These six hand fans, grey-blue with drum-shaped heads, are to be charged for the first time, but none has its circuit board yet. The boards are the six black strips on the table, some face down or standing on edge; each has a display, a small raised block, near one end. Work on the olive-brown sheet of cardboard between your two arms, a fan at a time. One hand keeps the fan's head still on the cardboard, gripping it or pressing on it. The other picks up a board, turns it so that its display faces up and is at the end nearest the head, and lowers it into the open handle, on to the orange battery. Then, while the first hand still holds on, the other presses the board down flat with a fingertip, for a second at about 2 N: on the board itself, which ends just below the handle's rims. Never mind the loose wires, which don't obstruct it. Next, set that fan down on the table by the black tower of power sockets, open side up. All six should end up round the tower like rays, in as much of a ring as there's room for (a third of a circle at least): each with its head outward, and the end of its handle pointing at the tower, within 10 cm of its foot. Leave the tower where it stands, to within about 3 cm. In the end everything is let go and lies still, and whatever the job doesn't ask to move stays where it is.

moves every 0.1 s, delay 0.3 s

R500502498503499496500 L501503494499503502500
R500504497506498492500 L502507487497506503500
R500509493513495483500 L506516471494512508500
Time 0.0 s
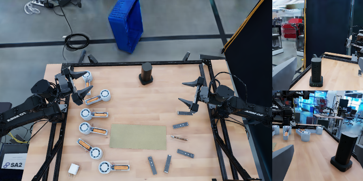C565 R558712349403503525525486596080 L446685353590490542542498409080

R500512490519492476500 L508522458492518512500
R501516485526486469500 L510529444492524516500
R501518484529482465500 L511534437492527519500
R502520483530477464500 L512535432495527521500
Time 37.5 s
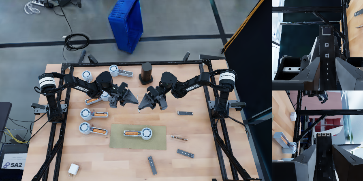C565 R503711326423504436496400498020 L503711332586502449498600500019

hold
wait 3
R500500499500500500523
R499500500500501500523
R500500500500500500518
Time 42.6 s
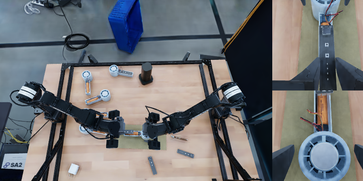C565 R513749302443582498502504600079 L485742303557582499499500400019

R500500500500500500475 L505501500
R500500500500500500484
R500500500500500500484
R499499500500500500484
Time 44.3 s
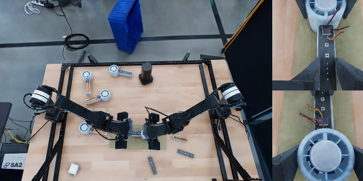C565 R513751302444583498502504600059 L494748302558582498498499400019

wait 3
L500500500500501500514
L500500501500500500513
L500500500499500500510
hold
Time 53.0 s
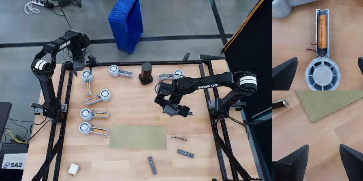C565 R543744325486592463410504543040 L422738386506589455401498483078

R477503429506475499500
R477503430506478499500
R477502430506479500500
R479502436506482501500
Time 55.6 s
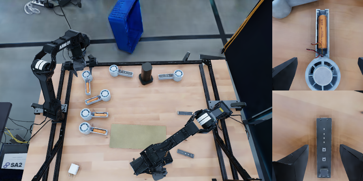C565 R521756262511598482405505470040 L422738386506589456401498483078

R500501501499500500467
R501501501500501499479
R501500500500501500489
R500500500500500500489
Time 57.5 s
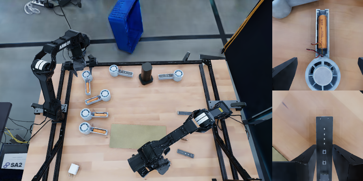C565 R522750266519598489433504426019 L422738386506589456401498483078

R504511511501466501490
R501517506500482500490
R500519502500493500490
R500514500
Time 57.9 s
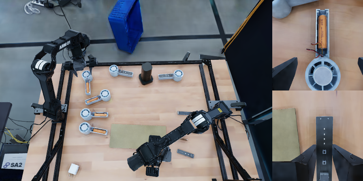C565 R524752272522598503497504400019 L422738386506589456401498483078

R501510500
R500504500500500500521
R500501500500500500521
R500500500500500500516
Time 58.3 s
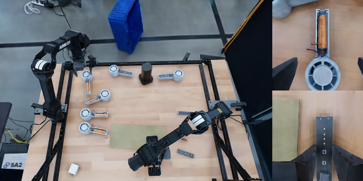C565 R524757272521598504504503400019 L422738386506589456401498483078

hold
hold
hold
hold
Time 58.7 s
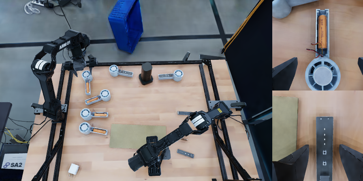C565 R524758272521598504504503400039 L422738386506589456401498483078

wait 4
R500490500
R500480500
R500472501501506501500
R500471501503511503500
R501482500505524507500
R501494500506533509500
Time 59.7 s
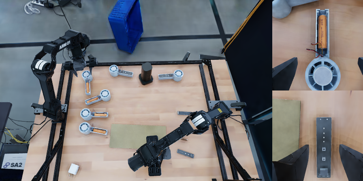C565 R524753272521598504503503400039 L422738386506589456401498483078

R500501500505543512500
R500502500503548513500
R500502500501550514500
R501502499499550514500
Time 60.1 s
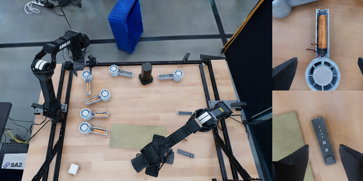C565 R525747273513599505467509406039 L422738386506589456401498483078

R500501500496550514500
R500501500493551514500
R500501500490551515500
R500501500488551514500
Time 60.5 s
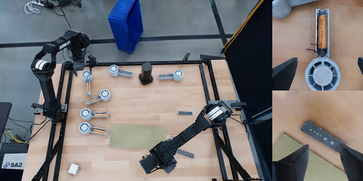C565 R526747273497600504414499449039 L422738386506589456401498483078

R501501500485550513500
R501501501482550513500
R500501500479549514500
R500500500478549513500
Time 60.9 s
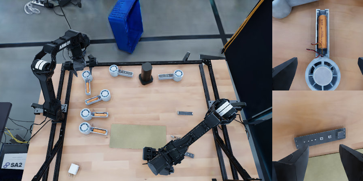C565 R527748274478598501404478518039 L422738386506589456401498483078

R501500500475547512500
R501501501473545512500
R501501501477537510500
R500500500480530507500
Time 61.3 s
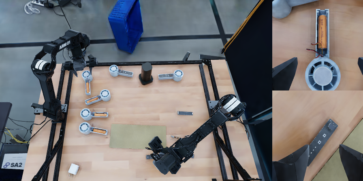C565 R528749273459591497443477579039 L422738386506589456401498483078

R500500500488517504500
R500500500493508502500
R501500501498503501500
hold
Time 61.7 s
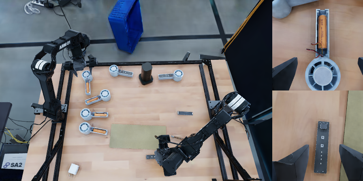C565 R528749272446584495490500599039 L422738386506589456401498483078

hold
hold
hold
R500503499 L501502502
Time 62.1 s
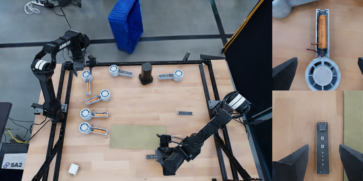C565 R528749273444583495495503600039 L422738386506589456401498483078

R500508500 L501504504
R500513500 L501508507
R500517500 L501510509
R500517500 L501515510
R501516499 L502518509
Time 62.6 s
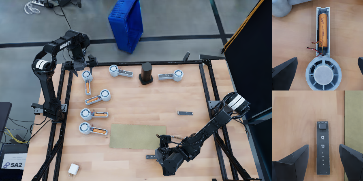C565 R528751272444583494495503600039 L422739387506589455402498483078

R501510500500501501500 L501520506
R501506500 L500521502
R500502500500500500468 L500517501
R499500500500500500468 L500513500
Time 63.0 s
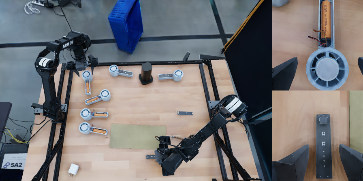C565 R528757272444583495495503600039 L423745391507589456402498482078

R500500500500500500479 L500506500499501500464
R500500500500500500489 L499502500499501500464
R500500500500500500489 L499500500500501500476
R500500500500500500489 L500500500500500501484
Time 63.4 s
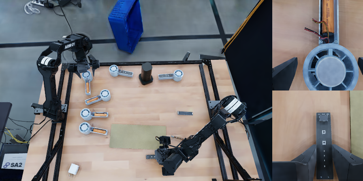C565 R528758273443582495496503600019 L423751391507589455402498482073

L500500500500500501484
L500500501501500500484
hold
hold
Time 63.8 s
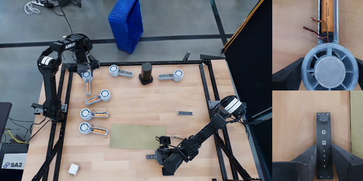C565 R528758272443582495496503600019 L422751391506589455401498484059

hold
hold
L501489498
L502479497500499500490
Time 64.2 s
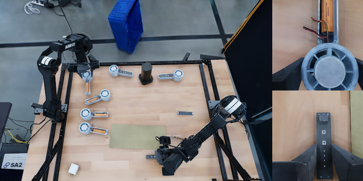C565 R528758272443582495496503600019 L422751391506589455401498483059

L510464487500494500490
L518454476500489500490
L530455460499483500490
L538462450499478499490
L543483443499475499490
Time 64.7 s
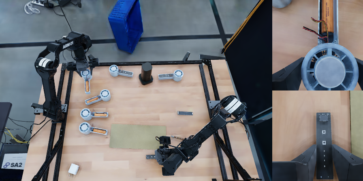C565 R528758272443582495496503600019 L425741388508589456402498479059

L545499442500474499490
L545511441499474500490
L546512442499474500490
L546512441499475499490
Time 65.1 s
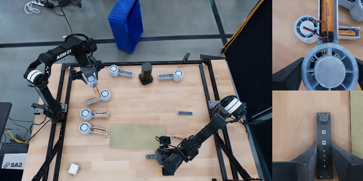C565 R528758272443582495496503600019 L440729368520589460413498450059

L546511441499474499490
L545512441499473500490
L545512442499474499490
R500498500 L546511442499473499490
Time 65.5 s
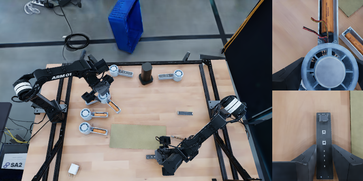C565 R528758272443582495496503600019 L459734345533590470436498423059

R500496501 L546511442499473500490
R496486507 L543510445499475499490
R493478513 L540509450500477499490
R489478523500502500490 L530512463500483499490
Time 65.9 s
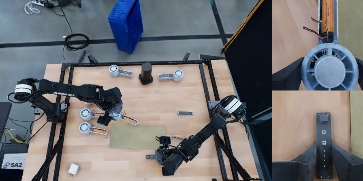C565 R528757273444582495496503600019 L480740319542590486473498404059

R486483530 L522515472499488499490
R484486535500502499490 L511519488500494500490
R484485536500502499490 L505519495
R484485536500503500490 L502514500
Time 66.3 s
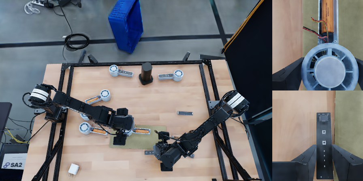C565 R525750279443582496497503600019 L491745305545589497496499400059

R483485536 L501508500
R485492530500502500490 L501503500
R488498525 L500503500
R493505514
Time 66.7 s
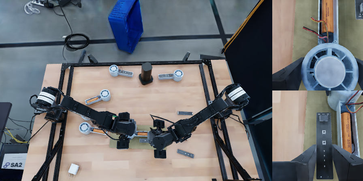C565 R518745293444583498501503600019 L493751303545589499499499400059

R497511507
R500508501
R500503500
hold
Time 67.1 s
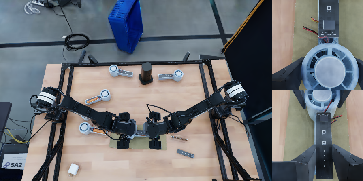C565 R514745302444583498502503600019 L494751302545589499499499400059

hold
hold
hold
L499502499
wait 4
R499499500
R499500500500500501490 L500501500
R498501499
R498503499
R498503499
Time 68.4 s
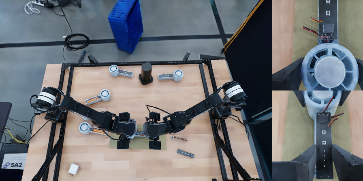C565 R514746302444583498502504600019 L494751302545589499499499400059

R499504500
R499503500
R500503500
hold
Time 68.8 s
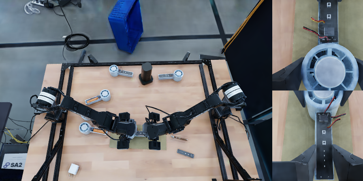C565 R513747302444582498502504600019 L494751302545589499499499400059

hold
hold
hold
R500500500501500501514
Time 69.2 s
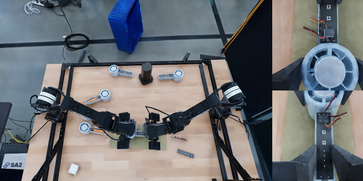C565 R513748302443582498502504600019 L494751302545589499499499400059

R500500500501501501513
R500500500500500500510
hold
hold
hold
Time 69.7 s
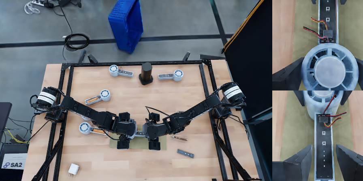C565 R513748302443582499502503600030 L494751302545589499499499400059

hold
R500499501 L500502500
R500497500
R500495499
R497495493
R495497489
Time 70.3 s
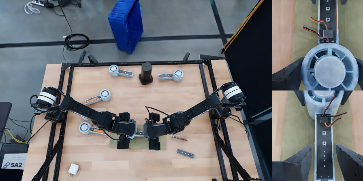C565 R513748302443582498502503600031 L494751302545589499499499400059

R495500489
R496502491500501501500
R498504495
R499505498
